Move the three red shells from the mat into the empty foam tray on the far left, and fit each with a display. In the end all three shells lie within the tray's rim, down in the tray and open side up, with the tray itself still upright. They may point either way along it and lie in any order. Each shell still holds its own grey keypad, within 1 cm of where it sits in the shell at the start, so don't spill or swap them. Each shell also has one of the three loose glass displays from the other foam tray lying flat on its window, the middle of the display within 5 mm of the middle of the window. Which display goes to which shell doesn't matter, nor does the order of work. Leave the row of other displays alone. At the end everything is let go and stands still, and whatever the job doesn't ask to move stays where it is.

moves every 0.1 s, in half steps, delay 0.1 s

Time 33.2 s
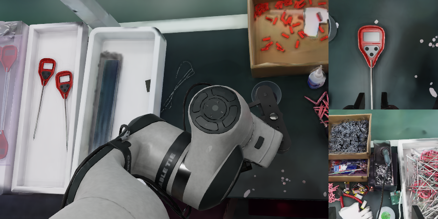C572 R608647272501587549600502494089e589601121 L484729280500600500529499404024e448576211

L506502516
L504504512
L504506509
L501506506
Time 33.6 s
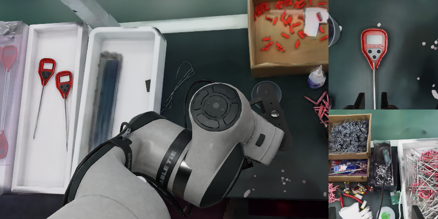C572 R608647272501587549600502494089e589601121 L485728282501600500528500404024e448576211

L501506503
hold
hold
hold
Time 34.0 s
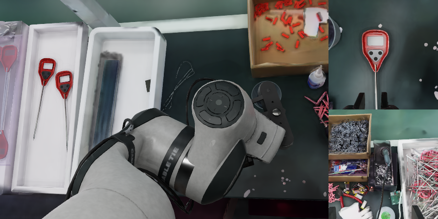C572 R608647272501587549600502494089e589601121 L485730282500600500527500404024e449577213

hold
L499496497
L499496497
L498496499
L498496499
L498496499
L499496497
L499516497
L500536500
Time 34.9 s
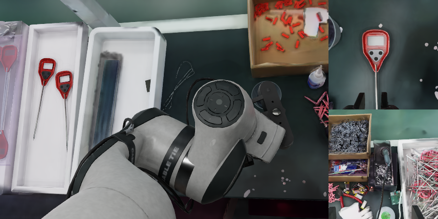C572 R608647272501587549600502494089e589601121 L485730283500600500528500404024e449577214

L500558500
L502578501
L502580504
L504576505
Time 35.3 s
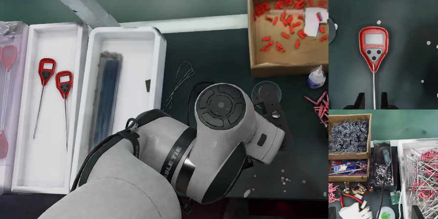C572 R608647272501587549600502494089e589601121 L484736282499600499528499404024e451579218

L506558509
L508544510
L508530510
L508522510
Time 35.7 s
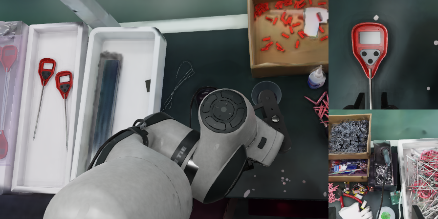C572 R608647272501587549600502494089e589601121 L484743281499600498528499404024e454582224

L506516509
L506512509
L505512508
L505510508
